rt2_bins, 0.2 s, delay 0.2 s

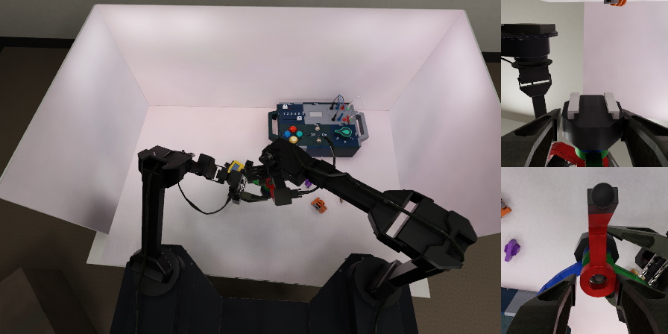R 267 -8 209, 0 1 -100, -22 98 1, 33. L 264 -2 142, -28 -96 -1, 96 -28 -1, 51. Camera -13 37 922, 42 2 -91, 4 -100 -1

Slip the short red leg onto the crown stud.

0 128 128 125 128 128 128 174 128 128 128 128 128 128 106
